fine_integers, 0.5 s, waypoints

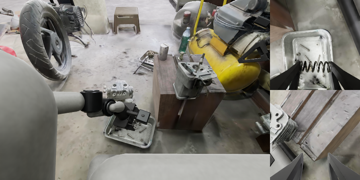R 484 -333 436, 23 61 -75, 61 -70 -38, 37. L 349 67 201, 0 -44 -90, -91 37 -18, 46. Base. Camera 66 61 723, 68 1 -73, 1 -100 -1
48389,-33305,43565,-24061,-7359,-5774,3702,34946,6738,20104,15434,-23804,5544,4561,0,0,0

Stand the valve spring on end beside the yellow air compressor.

32543,-29839,35667,-21400,-4645,-1656,3748,28105,-9552,26614,11643,-20771,9900,3471,0,0,-12
